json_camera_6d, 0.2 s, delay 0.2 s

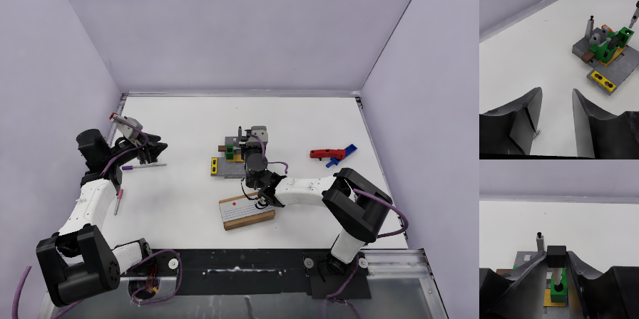R 41 -76 826, -1 -86 51, 100 -1 1, 19. L -257 -59 782, 70 -52 49, 71 61 -35, 38. Camera 853, 1 -51 -86
{"right": {"position": [0.041, -0.076, 0.826], "rotation": [0.001, -0.515, -0.857, 1.000, -0.011, 0.007], "gripper": 0.019}, "left": {"position": [-0.257, -0.059, 0.782], "rotation": [0.118, -0.592, -0.797, 0.709, 0.612, -0.350], "gripper": 0.038}}

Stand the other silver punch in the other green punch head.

{"right": {"position": [0.044, -0.071, 0.833], "rotation": [0.011, -0.516, -0.856, 1.000, -0.008, 0.018], "gripper": 0.000}, "left": {"position": [-0.257, -0.059, 0.783], "rotation": [0.117, -0.593, -0.797, 0.709, 0.612, -0.351], "gripper": 0.039}}
